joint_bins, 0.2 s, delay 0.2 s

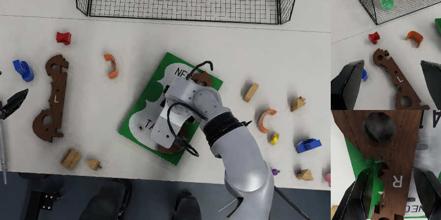R joints -91 -22 82 42 -7 -30 75, 320 -28 45, 0 0 -100, 30 95 0, 44. L joints 14 68 48 -13 -53 51 -39, 280 306 171, 81 -30 -50, -34 -94 1, 63. Camera 144 -33 823, 22 5 -97, 21 -98 0

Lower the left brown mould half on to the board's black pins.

121 120 124 115 136 133 138 135 119 114 121 102 114 157 174 166
